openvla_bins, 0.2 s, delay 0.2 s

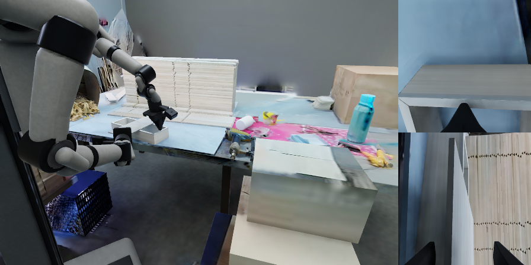R -322 4 967, -27 -31 91, 3 -95 -32, 39. L -177 -20 1021, 9 86 50, -59 45 -67, 0. Camera 440, 0 -92 -39

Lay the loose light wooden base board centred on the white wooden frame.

130 128 124 130 128 128 114 132 117 126 128 128 128 0
